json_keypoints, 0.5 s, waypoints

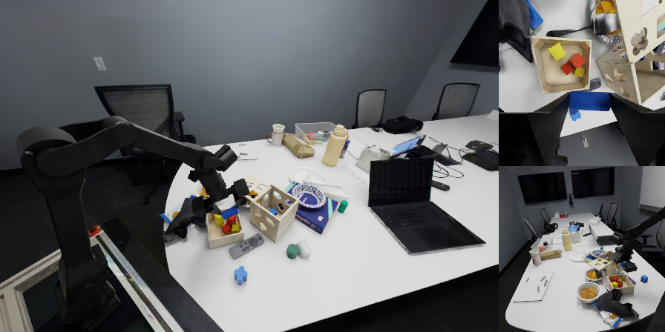R 376 -60 163, 24 -21 -95, 75 -59 32, 55. Camera 88 -341 643, 67 46 -59, 59 -81 3
{"arm": {"points": [347.4, -34.6, 277.1, 347.8, -37.8, 151.4, 403.9, -81.9, 175.2]}}

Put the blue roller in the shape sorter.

{"arm": {"points": [453.5, -114.7, 306.7, 467.0, -110.8, 183.3, 514.2, -148.8, 203.9]}}
